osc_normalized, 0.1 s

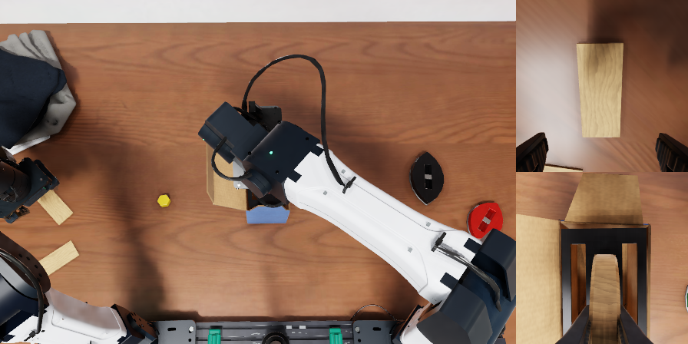R 302 18 169, 40 -2 -92, 3 -100 3, 16. L 271 476 68, 6 7 -100, 72 -69 -1, 66. Camera 61 32 795, 34 0 -94, 0 -100 0

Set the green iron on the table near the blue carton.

[-0.003, -0.003, -0.018, -0.004, 0.003, 0.000, 1.00, 0.000, 0.000, 0.000, 0.000, 0.000, 0.000, -0.37]
